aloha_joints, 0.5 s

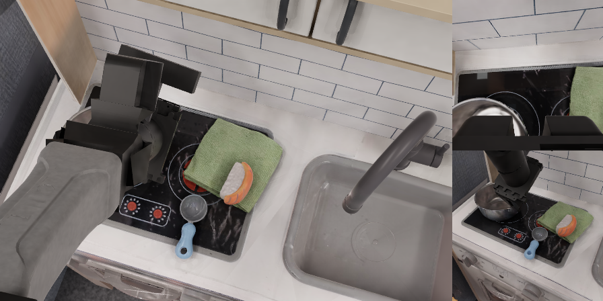R joints 4 106 63 -18 -2 9, 392 44 98, 48 7 -87, -4 -99 -11, 5. Camera 177 -136 812, 34 10 -93, 28 -96 0
[0.077, 1.851, 1.103, -0.311, -0.038, 0.160, 0.06]

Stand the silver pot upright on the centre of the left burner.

[0.074, 1.824, 1.120, -0.339, -0.048, 0.164, 0.00]
